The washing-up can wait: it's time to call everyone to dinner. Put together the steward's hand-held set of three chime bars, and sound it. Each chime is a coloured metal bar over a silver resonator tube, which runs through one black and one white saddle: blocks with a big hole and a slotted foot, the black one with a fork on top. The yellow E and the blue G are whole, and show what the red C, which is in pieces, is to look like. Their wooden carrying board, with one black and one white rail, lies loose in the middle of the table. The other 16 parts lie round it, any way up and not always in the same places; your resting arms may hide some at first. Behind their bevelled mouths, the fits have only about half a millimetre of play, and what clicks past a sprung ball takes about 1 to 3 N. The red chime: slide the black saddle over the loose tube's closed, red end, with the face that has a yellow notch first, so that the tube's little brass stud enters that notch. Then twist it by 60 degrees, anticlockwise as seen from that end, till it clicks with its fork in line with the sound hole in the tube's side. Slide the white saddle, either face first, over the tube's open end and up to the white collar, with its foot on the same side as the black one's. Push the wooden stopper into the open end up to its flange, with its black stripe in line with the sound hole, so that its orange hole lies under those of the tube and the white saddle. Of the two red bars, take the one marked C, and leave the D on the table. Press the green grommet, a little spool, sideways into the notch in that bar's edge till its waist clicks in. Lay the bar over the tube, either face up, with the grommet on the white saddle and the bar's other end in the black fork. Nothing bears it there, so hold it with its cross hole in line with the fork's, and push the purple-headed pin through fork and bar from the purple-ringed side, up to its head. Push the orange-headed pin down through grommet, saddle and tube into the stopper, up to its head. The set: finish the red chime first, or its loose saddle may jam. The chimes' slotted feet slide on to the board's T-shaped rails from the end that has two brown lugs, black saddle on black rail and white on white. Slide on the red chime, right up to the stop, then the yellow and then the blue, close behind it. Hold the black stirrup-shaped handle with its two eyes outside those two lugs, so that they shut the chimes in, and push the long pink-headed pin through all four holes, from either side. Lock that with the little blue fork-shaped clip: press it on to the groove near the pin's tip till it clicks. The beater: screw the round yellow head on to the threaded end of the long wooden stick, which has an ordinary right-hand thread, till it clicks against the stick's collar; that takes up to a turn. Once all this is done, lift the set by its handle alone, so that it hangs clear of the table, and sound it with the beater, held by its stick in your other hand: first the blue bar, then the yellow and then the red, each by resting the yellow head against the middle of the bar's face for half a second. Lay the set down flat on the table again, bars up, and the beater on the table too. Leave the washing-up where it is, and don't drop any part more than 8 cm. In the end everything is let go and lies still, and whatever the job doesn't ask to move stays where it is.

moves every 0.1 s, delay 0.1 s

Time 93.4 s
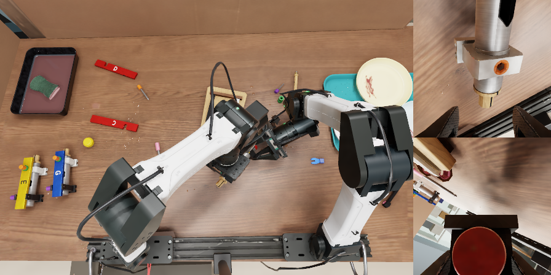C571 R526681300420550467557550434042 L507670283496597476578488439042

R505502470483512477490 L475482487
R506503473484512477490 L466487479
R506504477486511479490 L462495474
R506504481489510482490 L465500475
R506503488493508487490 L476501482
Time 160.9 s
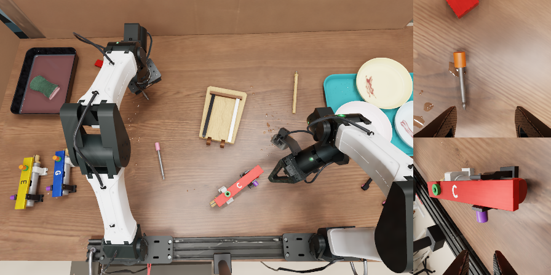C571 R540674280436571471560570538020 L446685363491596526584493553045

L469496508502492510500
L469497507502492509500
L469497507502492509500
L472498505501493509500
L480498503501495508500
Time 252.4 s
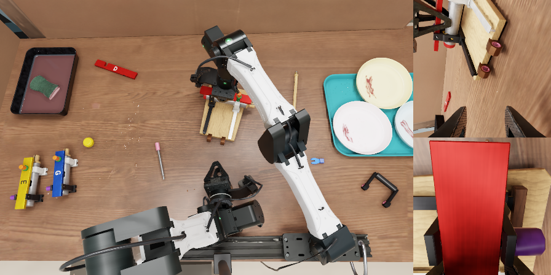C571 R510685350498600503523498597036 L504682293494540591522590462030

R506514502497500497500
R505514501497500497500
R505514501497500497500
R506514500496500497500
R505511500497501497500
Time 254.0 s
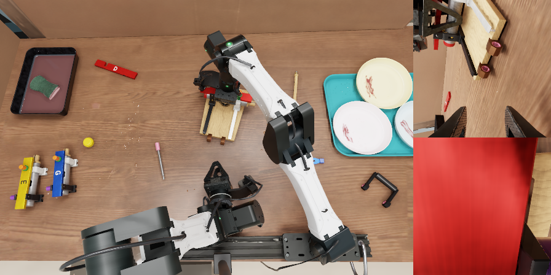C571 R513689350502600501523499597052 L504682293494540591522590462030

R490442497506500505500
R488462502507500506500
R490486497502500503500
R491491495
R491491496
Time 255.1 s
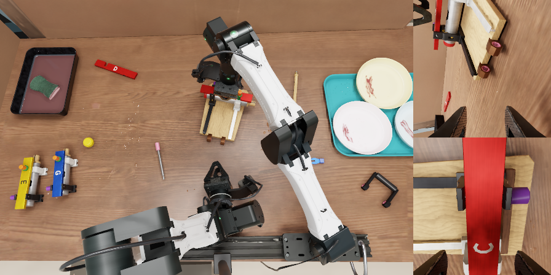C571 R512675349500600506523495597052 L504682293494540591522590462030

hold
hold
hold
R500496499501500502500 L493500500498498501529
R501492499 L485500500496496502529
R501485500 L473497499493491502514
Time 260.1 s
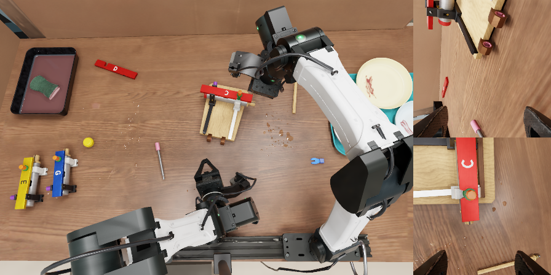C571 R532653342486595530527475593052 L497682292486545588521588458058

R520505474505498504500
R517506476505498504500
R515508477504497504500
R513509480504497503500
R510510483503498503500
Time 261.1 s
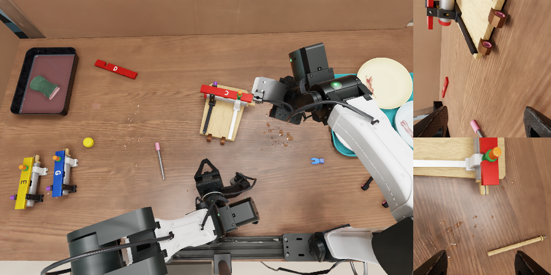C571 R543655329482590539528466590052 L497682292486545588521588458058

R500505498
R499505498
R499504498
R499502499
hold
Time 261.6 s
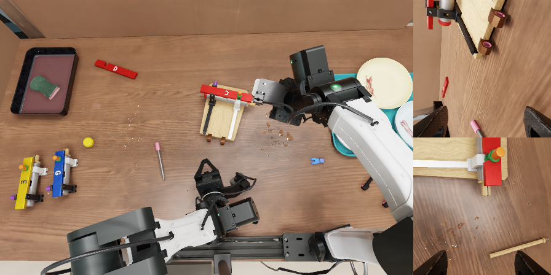C571 R542656328481590539527467590052 L497682292486545588521588458058

hold
hold
hold
L493499500498498501500
L486498499496496502500
L474496498493491501500
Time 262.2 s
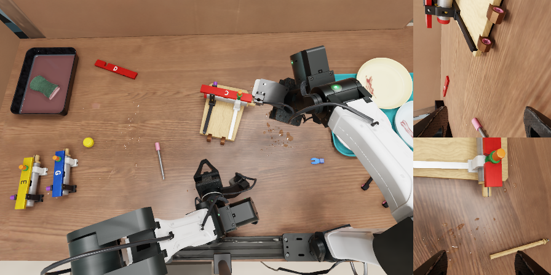C571 R542656328480590539527467590052 L495682292484546587517588457058

L467493498492486498500
L476494500494488494500
L476496499493487491500
L469497497491486494500
L469498496491486495500
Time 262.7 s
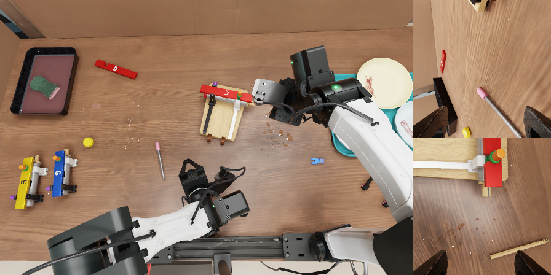C571 R542656328480590539527467590052 L482680291468553579518585450058

L469498496490486494500
L466498495489485494500
L468498496490487493500
L468499495490487493500
L463500493488487495500
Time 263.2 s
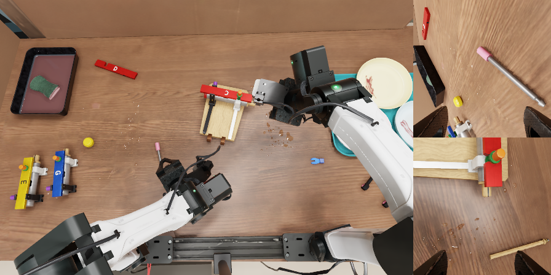C571 R542656328480590539527467590052 L466677291455562564530578446058

L464502492487489496500
L464502491487490495500
L462503490486490495500
L464503489486491496500
L465504489486492495500
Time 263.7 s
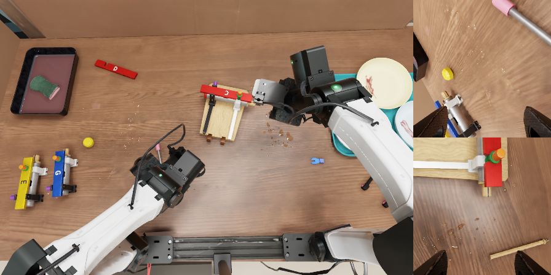C571 R542656328480590539527467590052 L450675290447571546546570445058

L464503490486492493500
L466501492487493492500
L468500493488494491500
L468498495489494490500
L470497496491494489500
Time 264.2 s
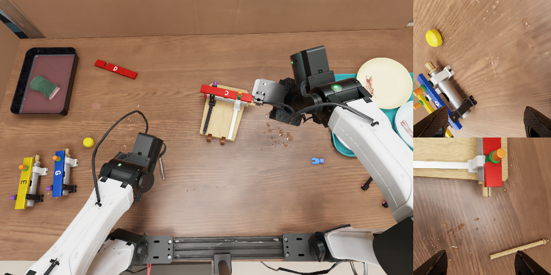C571 R542656328480590539527467590052 L432674286445580523561558446058

L470497497492495488500
L469497498492494487500
L470498498493495487500
L470500499494495487500
L469500498495494486500
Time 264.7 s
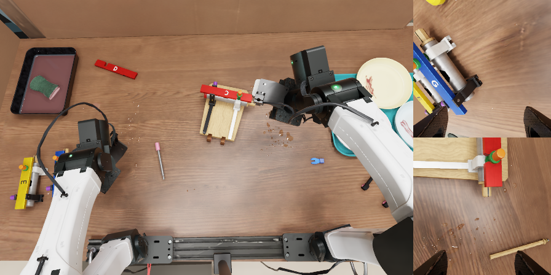C571 R542656328480590539527467590052 L415672284452587506576546454058

L469499499496494486500
L469499500498494485500
L468499501500493485500
L469499502501493485500
L468498503502493485500
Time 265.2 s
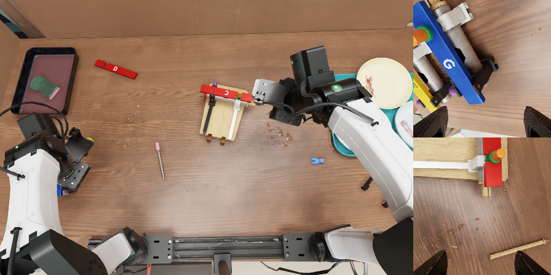C571 R542656328480590539527467590052 L398670282464593493588531466058

L467498503504492486500
L467498503505492486500
L467499503506491486500
L466498504507490487500
L467499505508490488500
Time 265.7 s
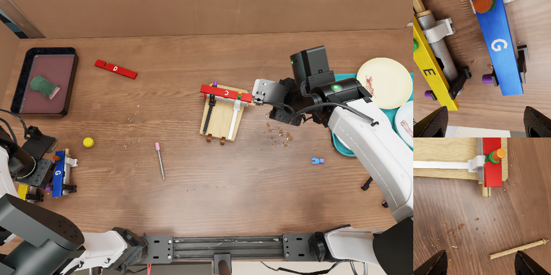C571 R542656328480590539527467590052 L382667280480597489597518481058

L466499505509490488500
L468500505510490488500
L470501505510491490500
L482502507509494492500
L487507508508495493500
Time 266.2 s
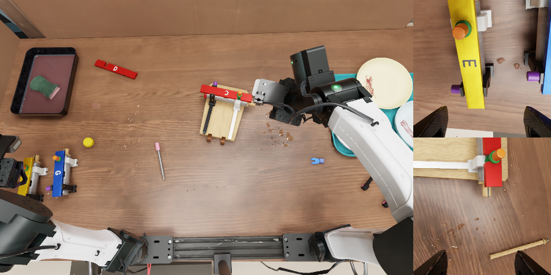C571 R542656328480590539527467590052 L366666279492599492600508498058

L490511507508496493500
L490513505507496494500
L492512504506496494500
L494509506506497495500
L496509506506498496500
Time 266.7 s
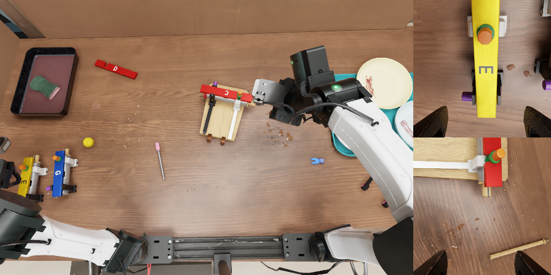C571 R542656328480590539527467590052 L361668279496600496600504504058

L499511506505498496500
L500513505504499497500
L500515505504499497500
L501514504504499497500
L505514503503499495500
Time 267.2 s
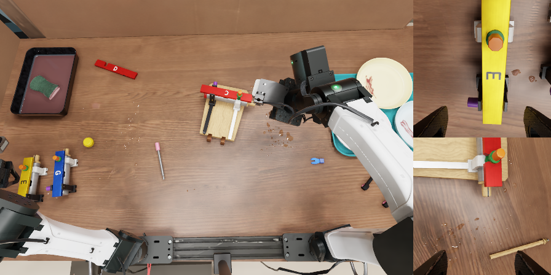C571 R542656328480590539527467590052 L359669280496600498600504504058

L506514502503499494500
L506513502503499494500
L506512502503499495500
L506511502503499495500
L506510501502499496500
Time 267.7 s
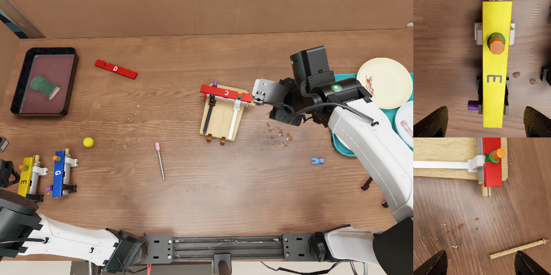C571 R542656328480590539527467590052 L359670280497600499600503505058

L505509501501499496500
L503506500
L501502500
hold
hold
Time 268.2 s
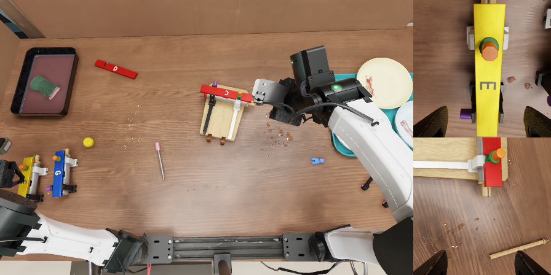C571 R542656328480590539527467590052 L360673281501600501600499505058

hold
L501508500
L502517500499500501500
L503522500
L503520499
L502515500
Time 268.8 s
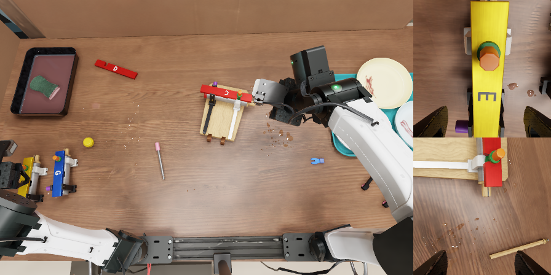C571 R542656328480590539527467590052 L361678281500600501600500506058

L501513501
L501512501498501501500
L501509501
L501508500
L500508500
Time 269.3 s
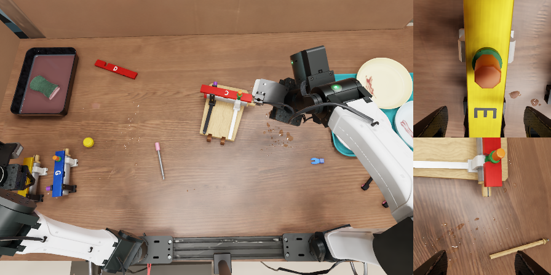C571 R542656328480590539527467590052 L361683280500600501600500507058

L499509500
L500509500
L500506500
L500504499
hold
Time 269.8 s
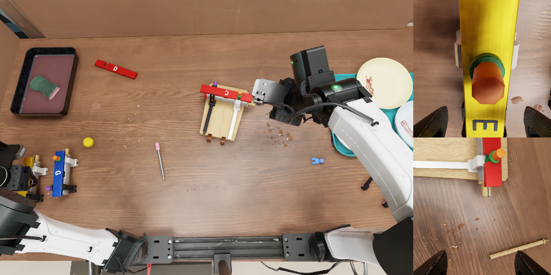C571 R542656328480590539527467590052 L361686280500600501600500507058

hold
hold
hold
hold
hold
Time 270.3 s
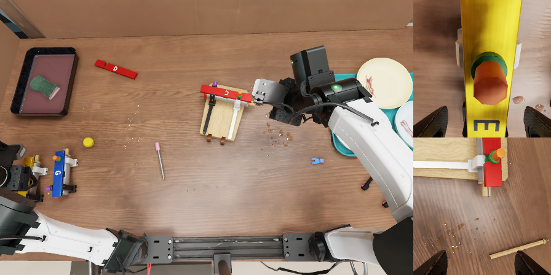C571 R542656328480590539527467590052 L361686280500600500600500507058

hold
hold
L501500502
L501500502
hold
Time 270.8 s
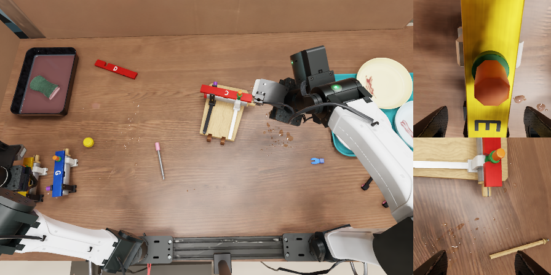C571 R542656328480590539527467590052 L361686280499600499600501506058

hold
hold
hold
L500499500501500500460
L500499500501500500460
L500499500501500500462
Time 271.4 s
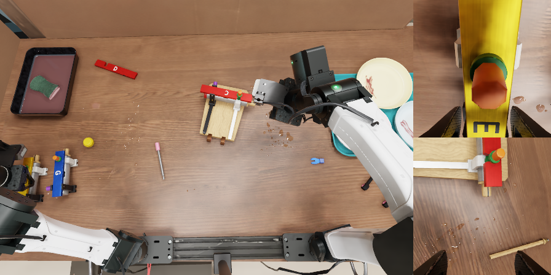C571 R542656328480590539527467590052 L361686280499600499600501506032

L500499500501500500474
L501493500501500499474
L502488499501500499474
L500476502501502500490
L498465505501504500490
L494456515502510502490
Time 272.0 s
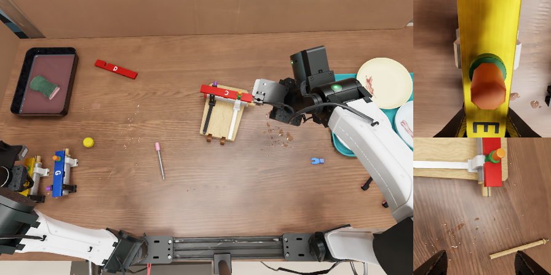C571 R542656328480590539527467590052 L364686279503600497600497506026

L486451526504516506490
L493453534505521507490
L502459536504525505490
L511463535503526504490
L515463535503526504490
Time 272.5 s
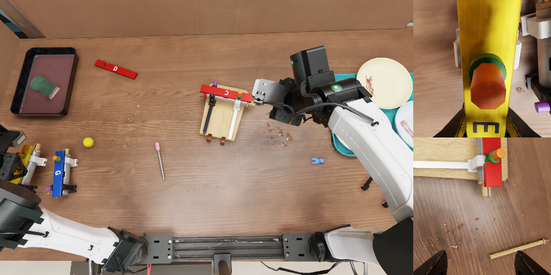C571 R542656328480590539527467590052 L366673287503600497599496485026

L509470526504520504490
L513470524504519504490
L519468523504520504490
L518468521505518505490
L522465523506519506490
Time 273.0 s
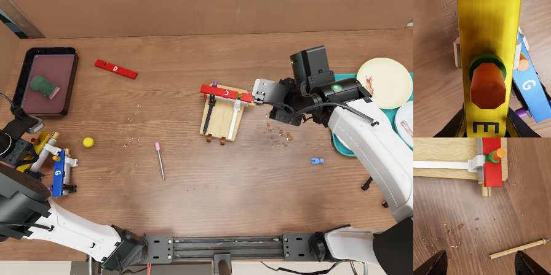C571 R542656328480590539527467590052 L375670297506600494591492459026

L526462520507518506490
L528463517506517505490
L535468513505518504490
L538474511504518503490
L540476510504518503490
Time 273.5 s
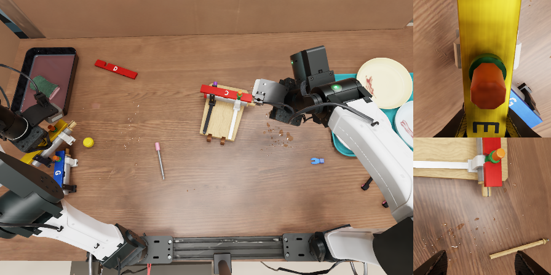C571 R542656328480590539527467590052 L387664305503600496579495439026

L541477510505517503490
L541477509505517503490
L542479508505517503490
L528480506505512503490
L528482505505511503490
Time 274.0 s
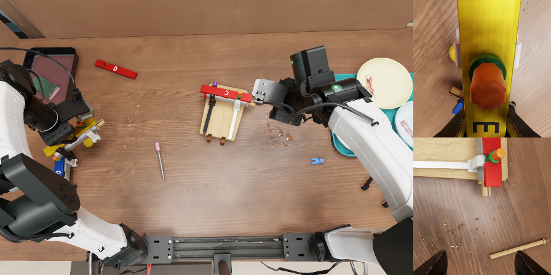C571 R542656328480590539527467590052 L405662308503600494563494423026

L532483505505511502490
L540484505505514502490
L530483505506511502490
L529484504506510502490
L533486503506510502490
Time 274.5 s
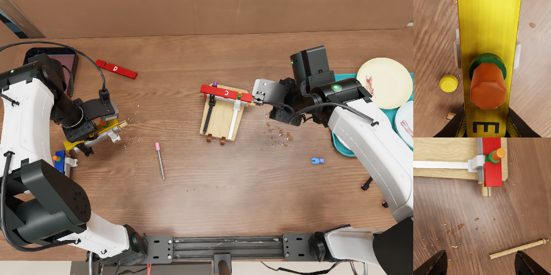C571 R542656328480590539527467590052 L419662310502600494550494413026

L540487503506512502490
L530486503506509501490
R498500495501500500500 L529486502506507501490
R496499491502500499500 L533488502506508501490
R494498486503500499500 L541489501505510501490
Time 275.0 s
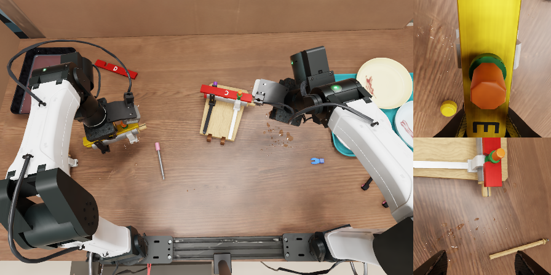C571 R543656328480590539527466590052 L432663310501600494535494407026

R494496489503501499500 L530488502505507500490
R489495481505501499500 L529489501506506500490
R485496475507502498500 L532490501506507500490
R483496467509503497500 L540491500505509500490
R488496477507503498500 L531489500505506500490
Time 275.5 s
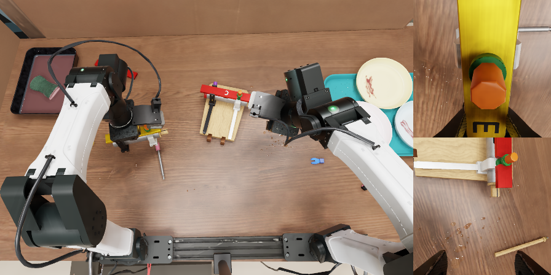C571 R539655321482587545525460588052 L448665310500600494521494402026

R490499476508505497500 L530491500506505499490
R487502474510506496500 L532493499505506499490
R482503466511506496500 L540494499505508499490
R490500477510507497500 L530492500505506499490
R492503481511508497500 L530494500504505499490
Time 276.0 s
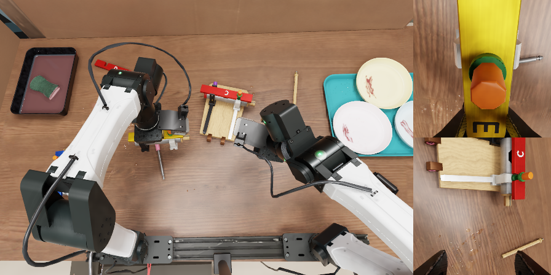C571 R531655308484581556523448582052 L462667309499600495507495400026

R489507481513508496500 L533497498503506499490
R484510475514507495500 L541500498503508499490
R492506483511508497500 L530500499502505499490
R494507488513510497500 L529502499501505499490
R490510490515509497500 L533502500502506499490
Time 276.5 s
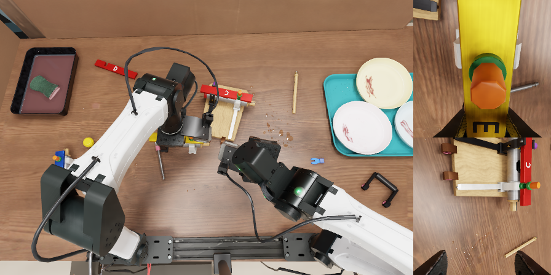C571 R524659299489573567522436573052 L476668308499600497495496400026

R485517485516508496500 L541503500502508498490
R493516490512508495500 L532500501503506498490
R493518494513509496500 L532499505504505498490
R488520496516508497500 L536499507504505497490
R484527493517507495500 L542501507504507497490
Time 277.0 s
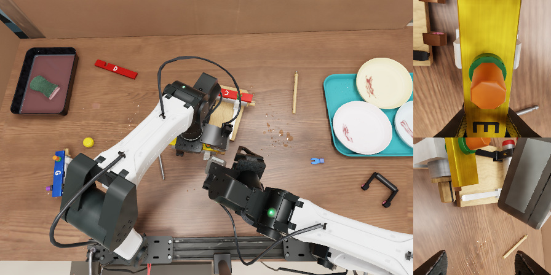C571 R517665295495561579523424561052 L488674305497600495483495402026

R494519495513507495500 L532495509504504497490
R487515497511503498500 L534492510505503493490
R479513497509500501500 L538490511505502490490
R476517495508498500500 L540492509504502489490
R474516493505496500500 L543493505503503488490
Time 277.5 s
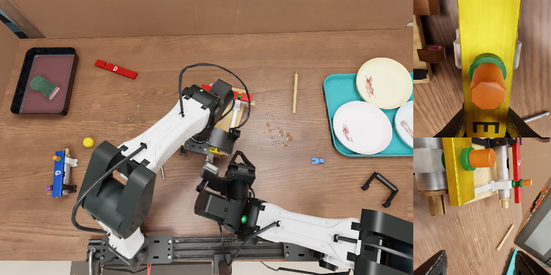C571 R516674295507547588521413544052 L491679307490599497479495402026

R480510496506499500500 L538493501501503489490
R488504499506501499500 L522493505501501493490
R488501501507501500500 L514491511503499495490
R487498502507501502500 L511490513504499495490
R487500502506501501500 L511490514505499495490
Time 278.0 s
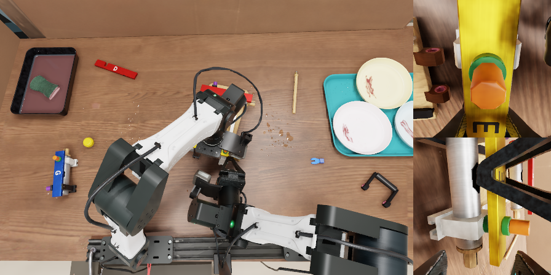C571 R511680294506544590519411542052 L499682304495600495474494404026

R487501501506500500500 L511491513504499495490
R487501501506500500500 L509492512503499496490
R489499500506500500500 L508492511503499496490
R491496500505500500500 L508489511504499496490
R491494500504500500500 L508488511504499496490
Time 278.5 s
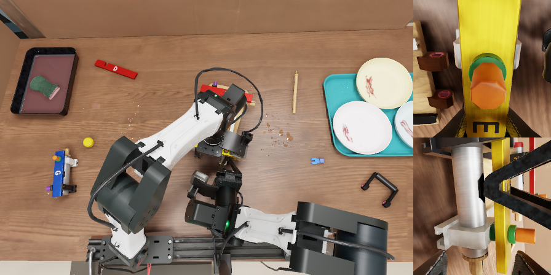C571 R510683294506541591519410539052 L500684305496600495474494404026

R491494500504500500500 L507488510503499496490
R491495499503500500500 L507488510503499496490
R492495499503500500500 L507488509503499497490
R494497499 L505491506502499498490
R498498500 L503494503
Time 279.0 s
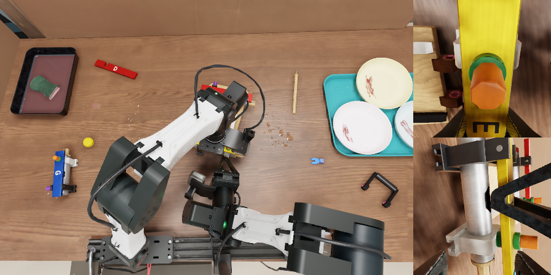C571 R508682295506539592519409537052 L502682307499600497474497403026

L502495503
L501496503
L501497503
L500498503
hold
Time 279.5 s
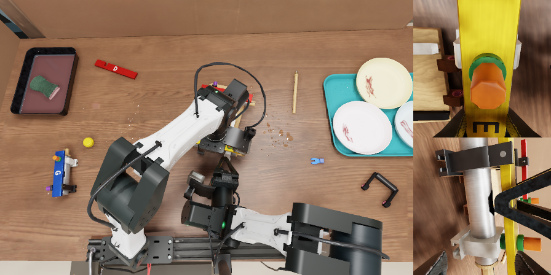C571 R507681295506538592519409536052 L503681308500600497475497403026

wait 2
L499501501
L498502502
L497503505502500500490
L497503507503500500490
L497503507503500500490
L497504507503500500490
L496504509504499500490
L496504509504499500490
L496504507
L495505504
L495505504
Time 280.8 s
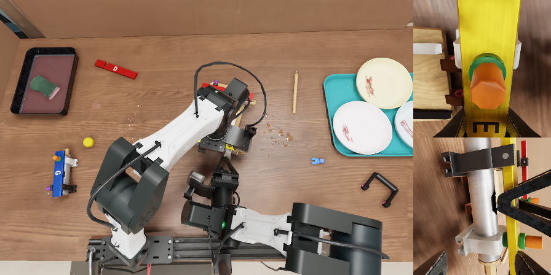C571 R507681295506538592519409536052 L503680309500600500475500403026

L495505504
L495505504
L495505504
L495505504
L496502500
L497499496501500501490
L495498498
L494498500
L493498502
L493499504
L494499504
L494499503
L494499503
L494499504
L494498503
L494498504
L494499503
L494499503
L496499501
L497499500
hold
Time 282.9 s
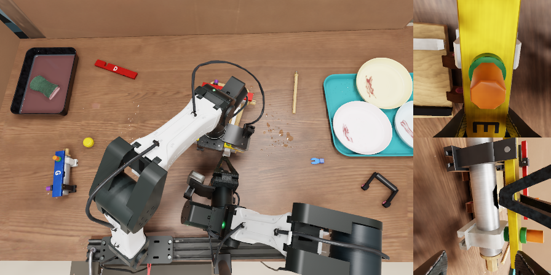C571 R507681295506538592519409536052 L502680310500600500475500403026

hold
hold
L500500497
L502500495
L502501494
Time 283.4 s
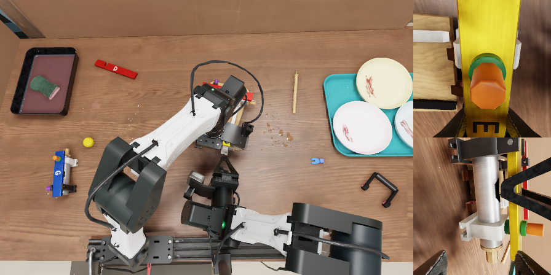C571 R507681295506538592519409536052 L501680312498600503475502403026

L503501494
L502501494
L502501495
L502502495
L501501496
L500501497
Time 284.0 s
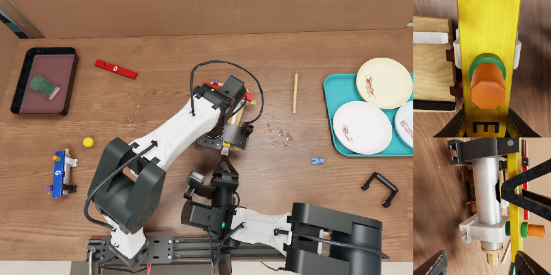C571 R507681295506538592519409536052 L501680311499600502475502403026

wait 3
L500501501
L501503502500501500490
L501504503
L501505503
L501505503
L501505503
L502505503
L502505502
L502505502
L501504502
L501504502
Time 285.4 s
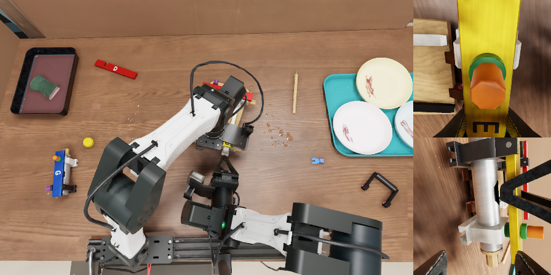C571 R507681295506538592519409536052 L501680311500600502475502403026

L501504501
L501503502
L501500502
L501499502
L502498502
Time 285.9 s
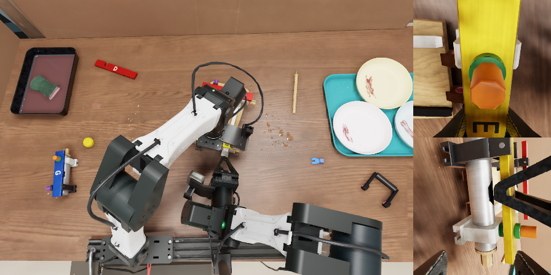C571 R507681295506538592519409536052 L501681311499600501474500403026

L501498502
L501498502
L501498502
L501498502
L501499501
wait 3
L500500503500501500490
L500499506
L500499505
L499500502
